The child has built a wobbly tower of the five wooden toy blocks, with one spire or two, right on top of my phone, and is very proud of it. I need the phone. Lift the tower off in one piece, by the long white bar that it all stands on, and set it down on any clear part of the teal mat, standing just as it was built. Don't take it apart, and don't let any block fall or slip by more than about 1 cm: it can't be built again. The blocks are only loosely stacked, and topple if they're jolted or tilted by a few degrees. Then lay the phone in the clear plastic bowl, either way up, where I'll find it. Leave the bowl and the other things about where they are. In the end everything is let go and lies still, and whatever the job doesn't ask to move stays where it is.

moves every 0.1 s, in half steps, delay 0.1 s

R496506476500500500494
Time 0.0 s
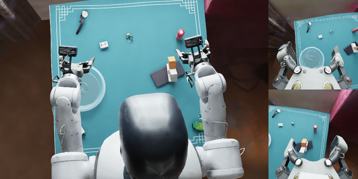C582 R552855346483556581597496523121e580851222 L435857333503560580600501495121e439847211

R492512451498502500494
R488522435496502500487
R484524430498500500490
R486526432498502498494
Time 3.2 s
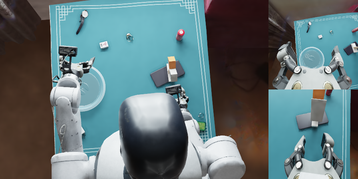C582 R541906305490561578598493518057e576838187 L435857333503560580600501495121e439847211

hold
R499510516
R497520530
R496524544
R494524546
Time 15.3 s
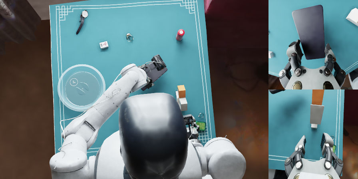C582 R552906272490562578598493518054e584814167 L507907319526594524558505418078e441842246

L429496484500476498490
L429496484500478500490
L429498486500478500490
L431498486500476498490
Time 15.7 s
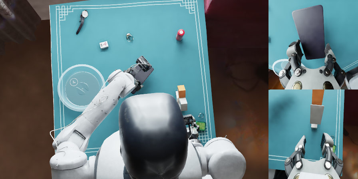C582 R552906272490562578598493518054e584814167 L492907316522594528571505429078e432843237

L429498486500476498490
L429496486500476500490
L431496486502476500490e455492466
L431498486502476500490e455490466
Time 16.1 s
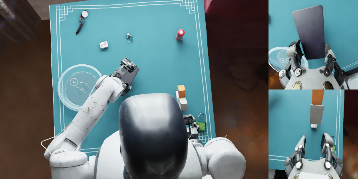C582 R552906272490562578598493518054e584814167 L478907312517593532582505443077e425843229

L427498486500478500490
L431498486500478498490
L429498486502476500490
L429500484500476500490
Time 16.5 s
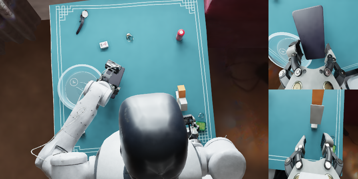C582 R552906272490562578598493518054e584814167 L463907309511593534591505458077e417841222

L431500486500478500490
L429502488502476500490
L429504486502476500490
L433504484500478500490
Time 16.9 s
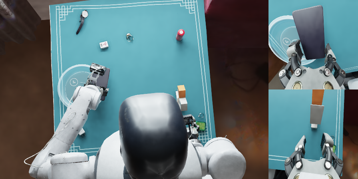C582 R552906272490562578598493518054e584814167 L449908305505593535596505474077e413839215

L459500492500486500490
L466500495500490500490
L466502495502488498490
L462502495502488500490
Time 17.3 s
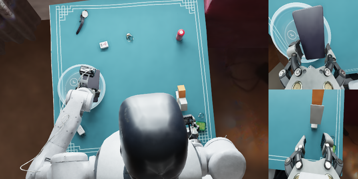C582 R552906272490562578598493518054e584814167 L440909303501593536598505483077e411838211

L472502496500490500490
L478500498500492500490
L482500498
L484500499502496500490
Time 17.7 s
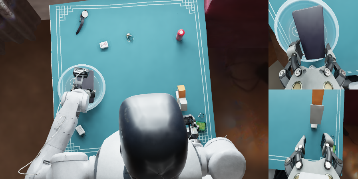C582 R552906272490562578598493518054e584814167 L436910302499594535599505488077e410837209

L486500499502494500490
L486500499
L486498499500496498490
L486498499
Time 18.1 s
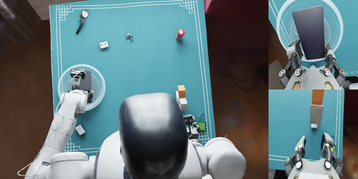C582 R552906272490562578598493518054e584814167 L433911301499593535600505492077e410837208

L492498501
hold
hold
hold
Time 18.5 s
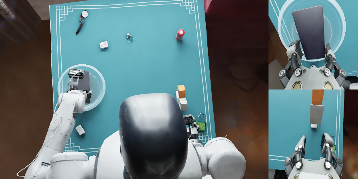C582 R552906272490562578598493518054e584814167 L432910302499593536600504492077e410836207

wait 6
L500510500
L500522500
L500534498
L502538496
L502532496
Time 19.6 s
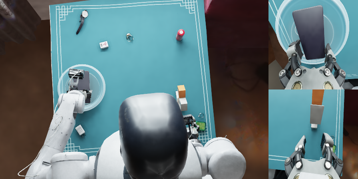C582 R552906272490562578598493518054e584814167 L431916302499593536600505492077e410837207

L502524496
L502514498
L502510498
L504506498500498500514
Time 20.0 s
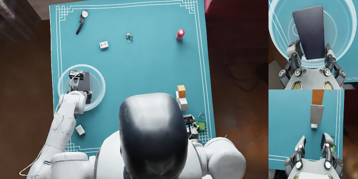C582 R552906272490562578598493518054e584814167 L431919302499593536600504492077e411838208

L504504498
L502504498500500500517
L502504496498500500508
L503504494
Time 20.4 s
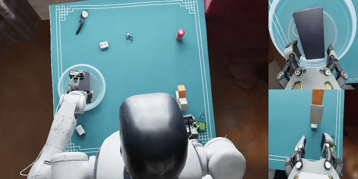C582 R552906272490562578598493518054e584814167 L431919302498593536600505493094e412838208

L502504496
hold
hold
L500492498
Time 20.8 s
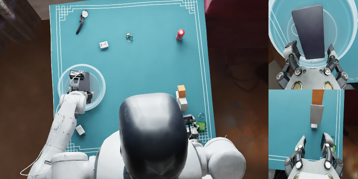C582 R552906272490562578598493518054e584814167 L432919302498593536600504493095e412838208

L500484496
L499460492
L495442490
L495422488
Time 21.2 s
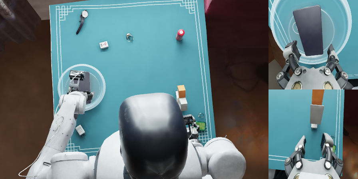C582 R552906272490562578598493518054e584814167 L432912300499594535600504493095e410836206

L497412484
L497418486
L497428488
L497448492
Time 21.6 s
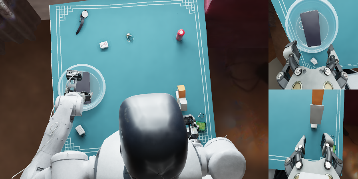C582 R552906272490562578598493518054e584814167 L432896296499594535600504493095e405833203

L498466496
L498484498
L498494500e486490503
Le486490503
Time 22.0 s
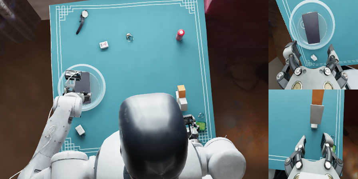C582 R552906272490562578598493518054e584814167 L432892296499594535600504493095e403831203

hold
hold
hold
hold
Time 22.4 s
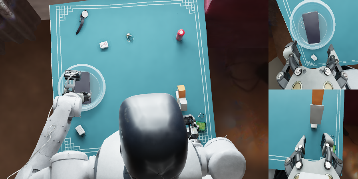C582 R552906272490562578598493518054e584814167 L432892296498594535600504493095e402830203

hold
hold
hold
hold
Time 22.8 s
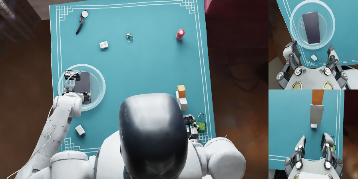C582 R552906272490562578598493518054e584814167 L432892296498593536600504493095e402830203

hold
hold
hold
hold
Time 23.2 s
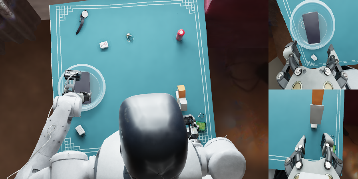C582 R552906272490562578598493518054e584814167 L432892296498593536600504493095e402830203

hold
hold
hold
hold
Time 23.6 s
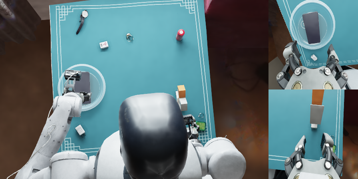C582 R552906272490562578598493518054e584814167 L432892296498593536600504493095e402830203

done
